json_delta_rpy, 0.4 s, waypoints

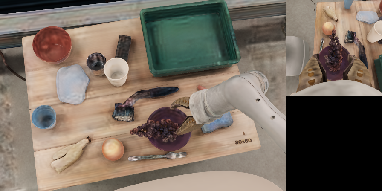R 418 -132 200, 5 63 -77, 100 -8 0, 87. Camera 157 31 1332, 30 -7 -95, -22 -97 0

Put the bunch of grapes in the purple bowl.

{"arm": {"position": {"x": 1.4, "y": -2.7, "z": 9.8}, "rotation": {"roll": -0.1, "pitch": -0.4, "yaw": -0.3}}}
